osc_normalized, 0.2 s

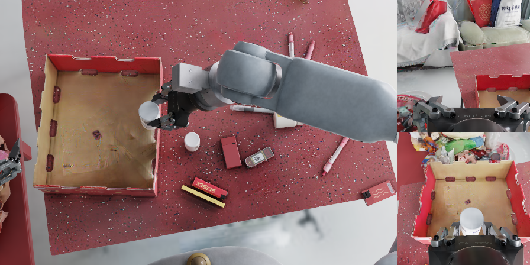R 438 38 167, 11 58 -81, 98 -20 -1, 40. L 425 334 242, 80 -20 -56, -24 -97 0, 101. Camera 110 0 1279, 24 -4 -97, -18 -98 0

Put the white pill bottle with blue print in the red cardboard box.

[0.048, 0.331, -0.064, -0.004, -0.008, 0.003, 0.47, 0.000, 0.000, 0.000, 0.000, 0.000, 0.000, -1.00]
